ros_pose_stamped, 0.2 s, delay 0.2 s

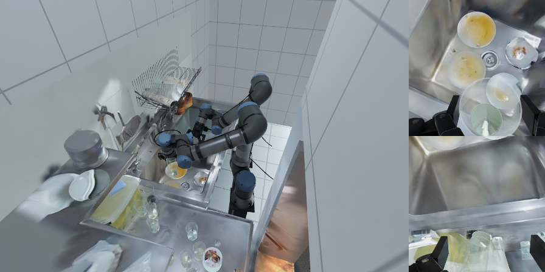R 387 -115 542, 27 67 -69, -93 38 0, 88. L 494 73 577, 7 -39 -92, -97 -26 3, 67. Camera 145 985 1604, 10 -75 -66, -99 -13 0
right_pose: {position: {x: 0.3874, y: -0.1151, z: 0.5422}, orientation: {x: -0.514, y: 0.764, z: 0.218, w: 0.324}}
right_gripper: {position: 0.0876}
left_pose: {position: {x: 0.4939, y: 0.0735, z: 0.5770}, orientation: {x: 0.780, y: -0.593, z: 0.148, w: 0.135}}
left_gripper: {position: 0.0667}

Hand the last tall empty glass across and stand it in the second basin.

right_pose: {position: {x: 0.3874, y: -0.1151, z: 0.5422}, orientation: {x: -0.514, y: 0.764, z: 0.219, w: 0.324}}
right_gripper: {position: 0.0874}
left_pose: {position: {x: 0.4373, y: -0.0275, z: 0.5738}, orientation: {x: 0.619, y: -0.727, z: 0.173, w: 0.242}}
left_gripper: {position: 0.0264}
